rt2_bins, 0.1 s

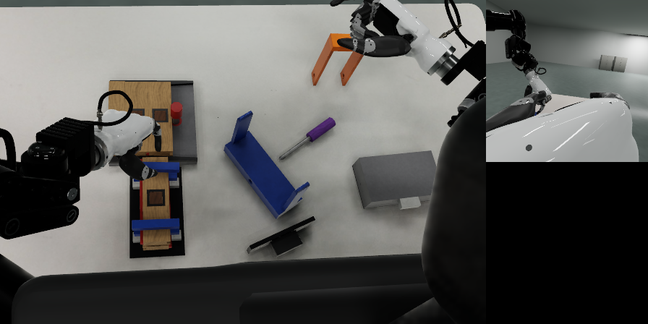R 474 -75 311, -9 98 15, 99 7 12, 57, tips -36 106 225, -28 178 203, -40 120 159, -60 125 150, -80 130 142. L 335 195 114, -13 -60 -79, 98 -17 -3, 37, tips 36 119 224, 31 172 207, 41 123 159, 61 128 151, 82 134 144. Camera 5 181 879, 39 -16 -91, -6 -99 14

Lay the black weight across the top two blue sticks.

0 128 128 128 128 128 128 92 128 128 128 128 128 128 128 128 128 128 128 128 128 128 128 128 128 129 128 128 128 137 128 128 128 128 128 128 128 128 128 128 128 128 128 128 128
